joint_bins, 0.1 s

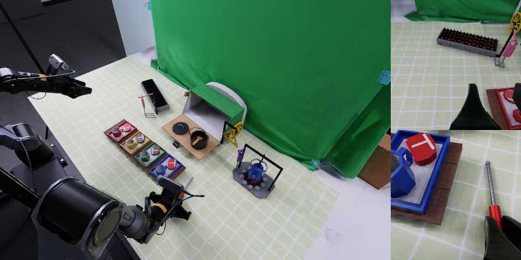R joints 23 100 -13 3 -39 -1, 285 -193 11, 68 23 -69, 32 -95 1, 12. L joints 1 43 -29 1 25 -1, 251 305 216, 83 3 -56, 3 -100 0, 44. Camera 125 -444 698, 45 48 -75, 74 -68 0

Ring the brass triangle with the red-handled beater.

129 128 128 129 128 128 0 128 128 128 128 128 128 113
